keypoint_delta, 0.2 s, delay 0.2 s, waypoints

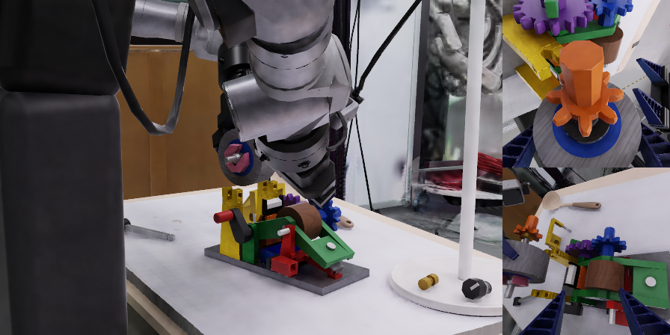R 65 236 998, 13 49 86, 70 57 -43, 58. L -4 217 1120, 9 68 -73, 58 -63 -51, 90. Camera 385, 0 21 98, 100 0 0

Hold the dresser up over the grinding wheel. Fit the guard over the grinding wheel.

R499504496497502501503506495 L505507502471525518519474479
